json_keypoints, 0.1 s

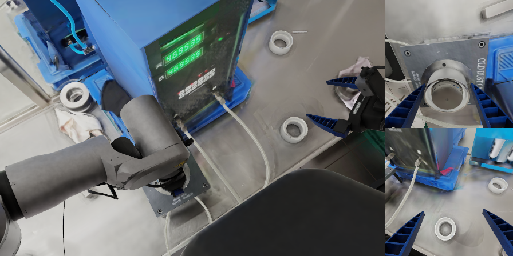R 237 -415 182, 74 32 -59, 39 -92 0, 102. L 297 -17 118, 0 0 -100, 99 -13 0, 79. Camera 140 17 860, 29 -18 -94, -54 -84 0
{"right": {"points": [148.1, -453.1, 253.4, 212.7, -358.8, 182.3, 260.8, -471.1, 181.9]}, "left": {"points": [297.4, -17.2, 237.9, 346.3, -23.4, 117.9, 248.6, -10.6, 117.8]}}

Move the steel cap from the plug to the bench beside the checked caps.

{"left": {"points": [297.0, -17.0, 237.9, 338.9, -44.3, 118.0, 255.7, 10.5, 117.9]}}
